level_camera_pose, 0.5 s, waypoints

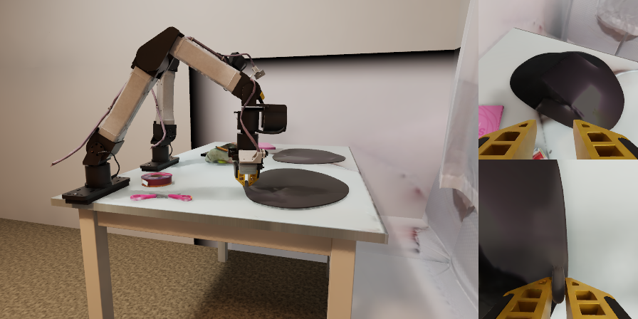R 19 213 824, -3 100 0, -99 -3 -11, 9. L 97 -21 1415, 83 55 9, 12 -1 -99, 30. Camera 243, 0 18 98, 100 0 0
R505553456497600500401497489009 L524495604583555509512499401030

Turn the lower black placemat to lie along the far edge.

R505554458498600500400498493000
